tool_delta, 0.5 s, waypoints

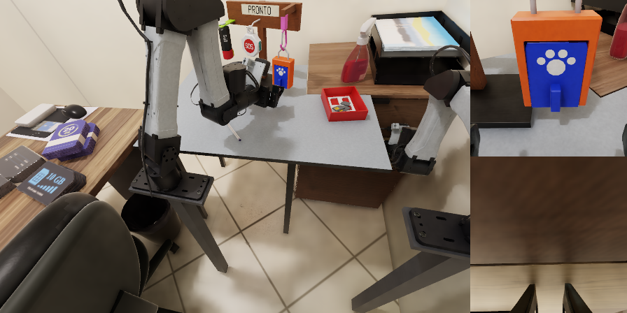R 513 673 607, 21 52 83, 97 0 -24, 20. L 59 371 650, 62 20 76, 77 2 -64, 98. Camera 438, -10 73 68, 99 14 0

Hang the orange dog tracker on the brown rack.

R503504475499496499499 L500500500499499499501
